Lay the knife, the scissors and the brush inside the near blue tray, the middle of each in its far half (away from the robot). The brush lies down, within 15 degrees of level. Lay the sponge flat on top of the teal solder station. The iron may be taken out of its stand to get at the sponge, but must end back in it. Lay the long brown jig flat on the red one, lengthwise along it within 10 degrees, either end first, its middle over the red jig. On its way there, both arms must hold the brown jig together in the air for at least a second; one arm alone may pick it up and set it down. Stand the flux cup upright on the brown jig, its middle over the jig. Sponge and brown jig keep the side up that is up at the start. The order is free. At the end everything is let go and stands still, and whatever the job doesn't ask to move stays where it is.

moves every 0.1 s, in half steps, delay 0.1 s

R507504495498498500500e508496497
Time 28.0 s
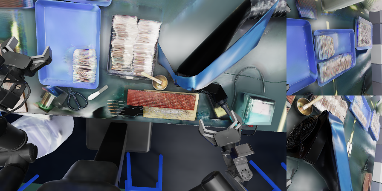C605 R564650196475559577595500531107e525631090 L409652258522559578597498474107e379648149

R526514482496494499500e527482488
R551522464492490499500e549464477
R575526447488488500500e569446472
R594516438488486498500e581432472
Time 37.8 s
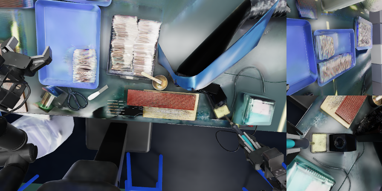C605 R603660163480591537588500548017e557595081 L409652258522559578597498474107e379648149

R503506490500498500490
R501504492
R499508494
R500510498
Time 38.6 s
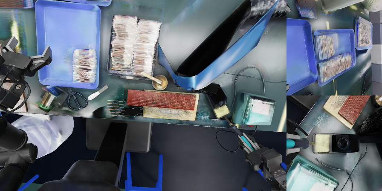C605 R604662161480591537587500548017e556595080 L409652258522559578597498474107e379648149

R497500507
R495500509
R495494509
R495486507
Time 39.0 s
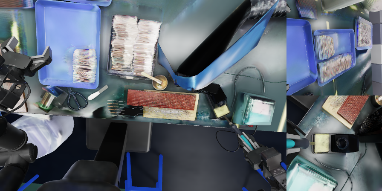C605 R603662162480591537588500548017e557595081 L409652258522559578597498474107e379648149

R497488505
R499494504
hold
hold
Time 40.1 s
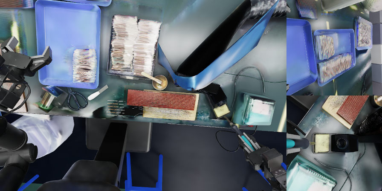C605 R603662162480591537587500549017e557595081 L409652258522559578597498474107e379648149

R498510500
R498510502
R498510502
R499508504
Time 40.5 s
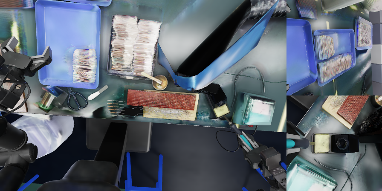C605 R603663163480591537587500548017e557595081 L409652258522559578597498474107e379648149

R499506504
R499500504
R498494502
R498490502
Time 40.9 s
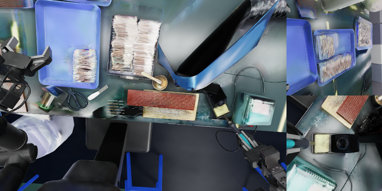C605 R603664163480591537588500548017e557595081 L409652258522559578597498474107e379648149

R498488502
R498484502
R498480502
R497478505
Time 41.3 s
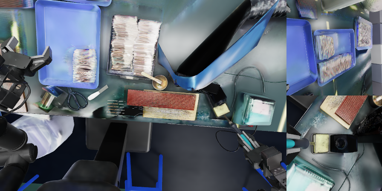C605 R602661164480591537587500548017e557595081 L409652258522559578597498474107e379648149

R495478509
R494480511
R494482511
R495486509
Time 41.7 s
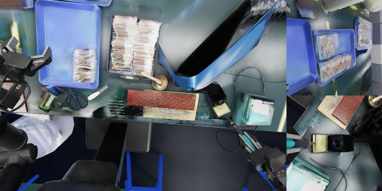C605 R601657166480591537588500548017e557594081 L409652258522559578597498474107e379648149

R495486509
R494488511
R494488511
R494492511
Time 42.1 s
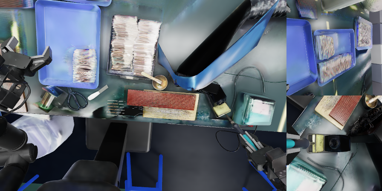C605 R600654167480591537588500548017e558593081 L409652258522559578597498474107e379648149

R495494511
R495496509
R497496507
R497496507
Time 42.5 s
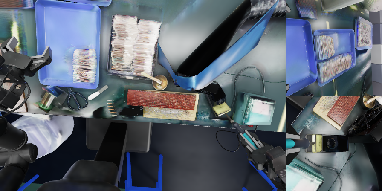C605 R599653169480591537587500548017e559593082 L409652258522559578597498474107e379648149

R497492507
R499488504
R503484495
R508480487
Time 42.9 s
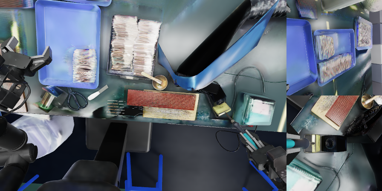C605 R599651170480591537587500549017e559593082 L409652258522559578597498474107e379648149

R506488489
R503496495
hold
hold
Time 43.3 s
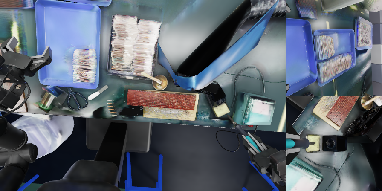C605 R600649169480591537587500549017e558593081 L409652258522559578597498474107e379648149

R500510498513500508490
R500518498528502514490
R501526496533504519490
R500526498535502519490
R500528500533502519490
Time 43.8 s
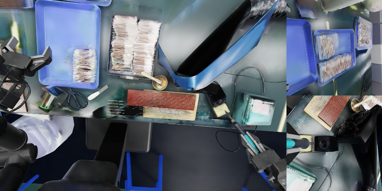C605 R599652169471580553587499549017e554600080 L409652258522559578597498474107e379648149

R500532500531504520490
R500522502520504511490
R498520502513502506490
R497518507513500506490
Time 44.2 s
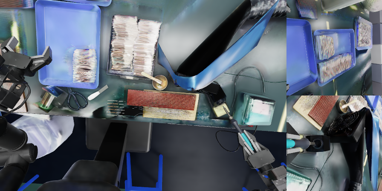C605 R599656169465565567588499547017e550608082 L409652258522559578597498474107e379648149

R497524505511500508490
R497522505511500506490
R497520505509500507490
R497514505507502505490
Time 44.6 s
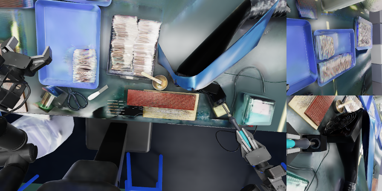C605 R599660170462558572588499548017e549613085 L409652258522559578597498474107e379648149

R497512507
R497512507502500502490
R495514507
R495512507502500502490
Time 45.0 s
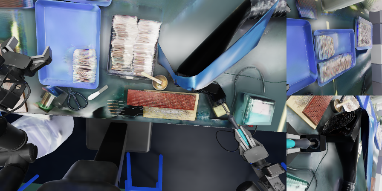C605 R598662171461556573588500547017e548615086 L409652258522559578597498474107e379648149

R497510507
R497510505502500502490
R497510505
R496508503
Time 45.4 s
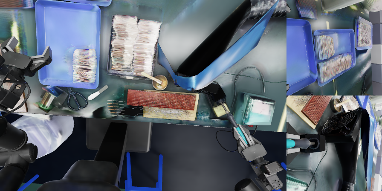C605 R598664172460554574588500547017e548616087 L409652258522559578597498474107e379648149

R497506505
R497506505
R497508505
R497508505
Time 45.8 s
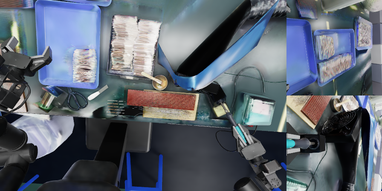C605 R597665172460554574588500547017e548617087 L409652258522559578597498474107e379648149

R497508507
R497506507
R497506507
R497508505
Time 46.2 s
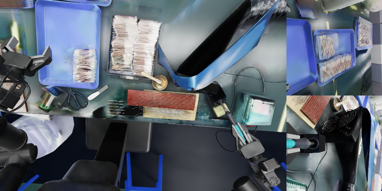C605 R597666173460554574588500547017e548617088 L409652258522559578597498474107e379648149

R495508505
R497506505
R498504502
hold
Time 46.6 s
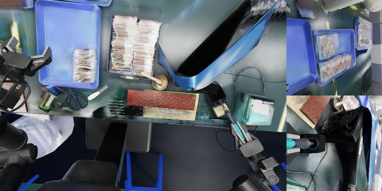C605 R596667174460554574588500547017e548617088 L409652258522559578597498474107e379648149

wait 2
R499504504
R499504506
R499504506500498498490
R499504504
R498502502
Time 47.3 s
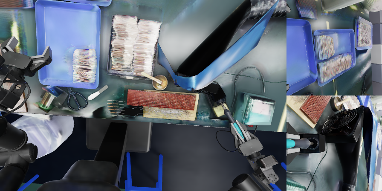C605 R596667175460554574588499548017e548618089 L409652258522559578597498474107e379648149

R498502502
R498502502
R498504502
R499504504
R499502504
hold
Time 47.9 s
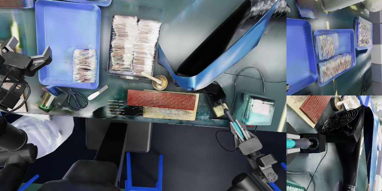C605 R596668176460554574588499548017e548618089 L409652258522559578597498474107e379648149

R499502504
R497500505496500499490
R495500507
R496498503
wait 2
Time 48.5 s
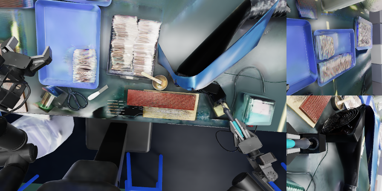C605 R595668177461556573588499548017e549617089 L409652258522559578597498474107e379648149

hold
R499494506493496497490
R500490512489494494490
R498488512487496492490
R495488511487500492490
R495492509491500493490
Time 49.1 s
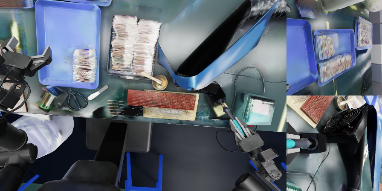C605 R595667179461563567587500550017e551615088 L409652258522559578597498474107e379648149

R497494507493498495490
R499496504495500497490
R499496504
R500500502
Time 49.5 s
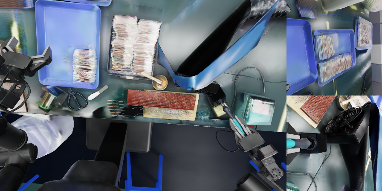C605 R594666180463567564587500550017e552613087 L409652258522559578597498474107e379648149

R499502504
R499504504
R499502504
R499502504
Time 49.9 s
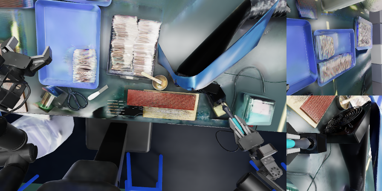C605 R593666181463567564587500550017e552613087 L409652258522559578597498474107e379648149

R499504506
R497504507
R499502504
hold
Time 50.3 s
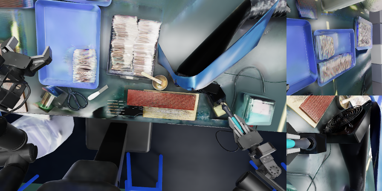C605 R593667181463567564587500550017e552613088 L409652258522559578597498474107e379648149

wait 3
R499502504500498500490
R499504506
R499504504500496500490
R499504504
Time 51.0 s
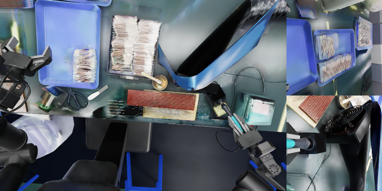C605 R593668182463567564586500551017e552614088 L409652258522559578597498474107e379648149

R497506505
R497506505
R497504505
R497504505
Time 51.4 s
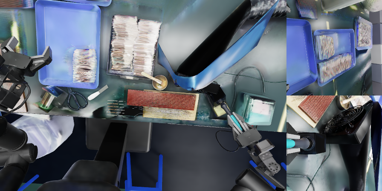C605 R592669183462567564586500551017e553614089 L409652258522559578597498474107e379648149

R497504505
R497504505
R497504505
R497506505
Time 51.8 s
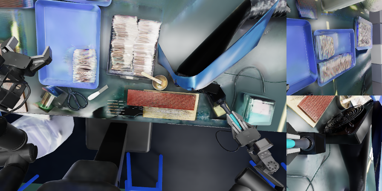C605 R592669184462567564586500551017e553614089 L409652258522559578597498474107e379648149

R499504504
hold
hold
hold
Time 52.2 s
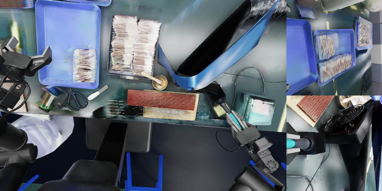C605 R592670184462567564586499551017e553615090 L409652258522559578597498474107e379648149

hold
R497502496500502500490
R495502495500504500490
R495500495
R497500492500504500490
R497500490500506500490
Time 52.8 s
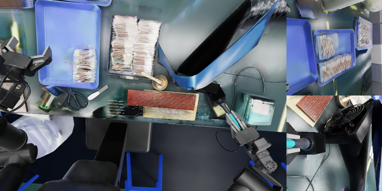C605 R591670184464567565587499550017e552615089 L409652258522559578597498474107e379648149

R497500490500506500490
R497500490500506500490
R499500490
R499500490500506500490
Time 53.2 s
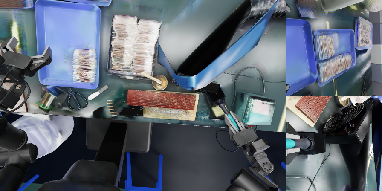C605 R590670183466567566588499547017e549615087 L409652258522559578597498474107e379648149

R501500492
R501500494
R503498495
R503498495
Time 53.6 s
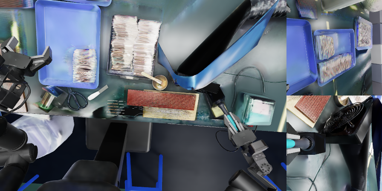C605 R590670182467567567589499545017e548615086 L409652258522559578597498474107e379648149

R503500495
R503500495
R501500496
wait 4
R500500500498500500514
R500500500498500500514
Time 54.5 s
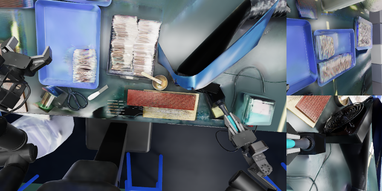C605 R590670182468567567590499544017e548615086 L409652258522559578597498474107e379648149

R500500500500498500512
hold
hold
hold
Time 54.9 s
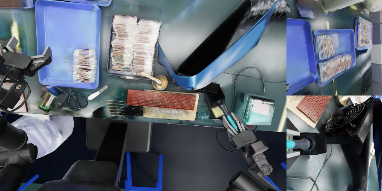C605 R590670182467567566589499545029e548615086 L409652258522559578597498474107e379648149

hold
R505502491500502500540
R509506480500502500540
R512510472500502500530
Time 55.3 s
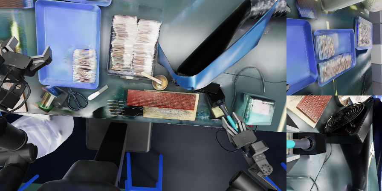C605 R590670181467567567589499545049e548615085 L409652258522559578597498474107e379648149

R512510470498504500511
R512510470
R510508472
R510508474
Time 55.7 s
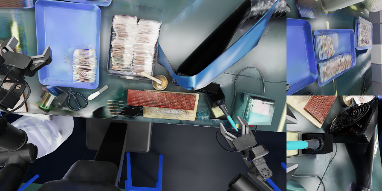C605 R592672176468567567590499543069e547614084 L409652258522559578597498474107e379648149

R508506483
R505510489498504500500
R501516494498506500500
R499518492
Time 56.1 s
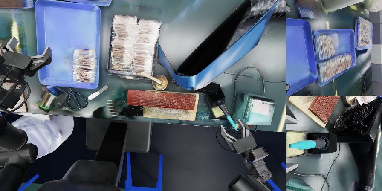C605 R594673173470568567591499542069e546614084 L409652258522559578597498474107e379648149

R499518494500504500500
R501516496500504500500
R499514496498504500500
R499512496
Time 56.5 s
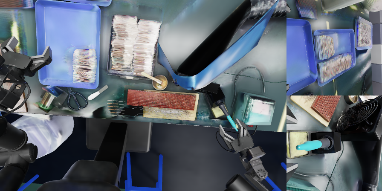C605 R594677172472568567592500539069e545615084 L409652258522559578597498474107e379648149

R497512494500504500500
R497512496
R497510496
R500508498500502500500
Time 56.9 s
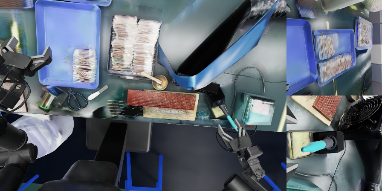C605 R594679172473569568593500537069e544616083 L409652258522559578597498474107e379648149

R499508496
R499510496498502500500
R499510496
R500510498498504500500
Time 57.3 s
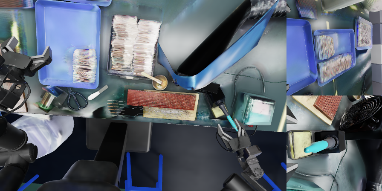C605 R594680171474569568593499537069e543616083 L409652258522559578597498474107e379648149

R500508498
R498508498
R499508496
R499510496500502500500
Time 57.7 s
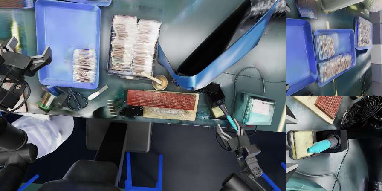C605 R594681171475570567594500535069e543617083 L409652258522559578597498474107e379648149

R500508498
R498504498
hold
hold
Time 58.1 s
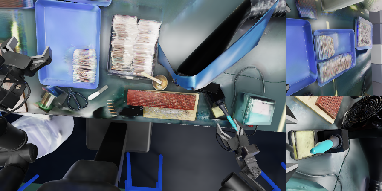C605 R594682171476570568594500534069e543617084 L409652258522559578597498474107e379648149

hold
R497506507
R496510515500496500500
R495512519500494502500
R496510517500494500500
R496510515
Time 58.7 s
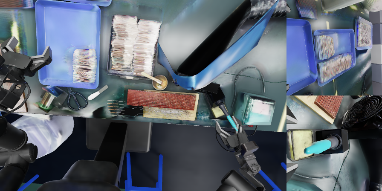C605 R593684173474570567593500536069e544618085 L409652258522559578597498474107e379648149

R496508515500496500500
R496506513
R498506512500496500500
R497506510
